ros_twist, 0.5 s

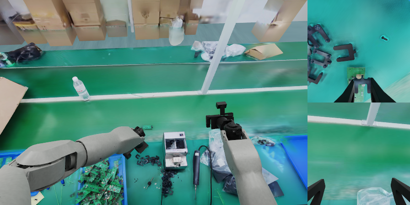R 598 -291 261, 78 -6 -63, 2 -99 13, 89. L 505 144 30, 1 2 -100, 68 73 2, 21. Base. Camera 163 63 979, 60 -2 -80, -2 -100 0

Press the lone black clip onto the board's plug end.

right_twist: {linear: {x: 0.000, y: 0.000, z: 0.000}, angular: {x: 0.00, y: 0.00, z: 0.00}}
right_gripper: {position: 0.089}
left_twist: {linear: {x: -0.003, y: -0.001, z: 0.000}, angular: {x: 0.00, y: 0.01, z: 0.00}}
left_gripper: {position: 0.011}
cmd_vel: {linear: {x: 0.000, y: 0.000}, angular: {z: 0.000}}
